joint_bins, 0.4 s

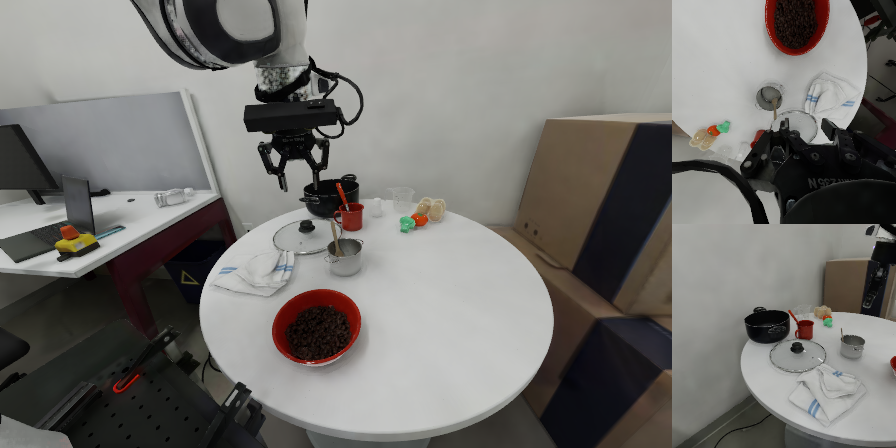R joints 9 -6 -15 -142 9 144 -50, 499 -26 260, 14 12 -98, -61 79 1, 57. Camera 133 -346 399, 75 49 -44, 51 -86 -7

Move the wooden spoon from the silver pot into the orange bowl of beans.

125 161 128 151 157 131 78 158
